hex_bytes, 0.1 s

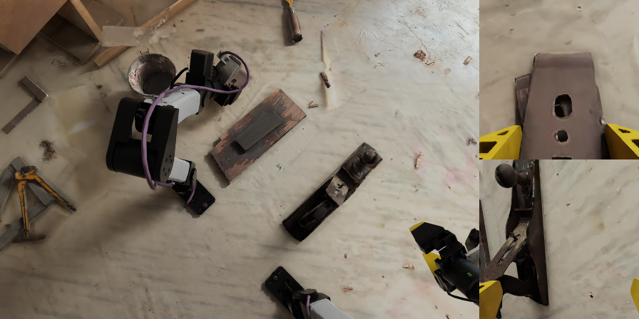R 420 651 -47, -18 83 54, 56 53 -63, 94. L -36 781 428, 44 73 52, 76 1 -65, 59. Camera 820, 0 97 23, 100 0 0

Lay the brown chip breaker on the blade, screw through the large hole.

80080080080080080000188B80377D800800800905
